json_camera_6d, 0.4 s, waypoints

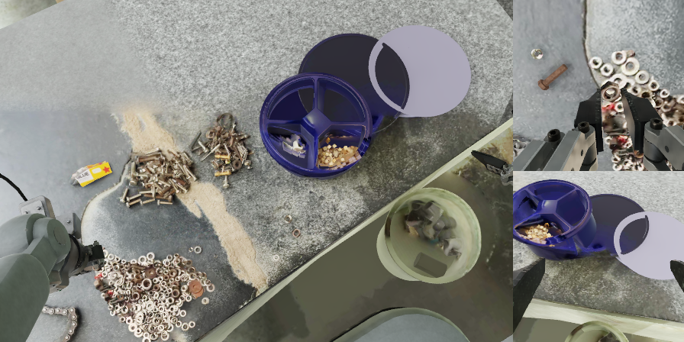R 376 -62 818, -55 -38 74, 73 -66 20, 100. L -308 183 980, 1 29 96, 94 -33 9, 16. Camera 1009, 0 -29 -96
{"right": {"position": [0.376, -0.062, 0.818], "rotation": [-0.412, -0.650, -0.639, 0.726, -0.658, 0.200], "gripper": 0.100}, "left": {"position": [-0.308, 0.183, 0.980], "rotation": [-0.343, -0.899, 0.273, 0.939, -0.330, 0.093], "gripper": 0.016}}

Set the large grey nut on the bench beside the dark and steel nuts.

{"right": {"position": [0.376, -0.062, 0.818], "rotation": [-0.412, -0.650, -0.639, 0.726, -0.658, 0.200], "gripper": 0.100}, "left": {"position": [-0.306, 0.180, 0.967], "rotation": [-0.336, -0.900, 0.279, 0.942, -0.323, 0.093], "gripper": 0.000}}
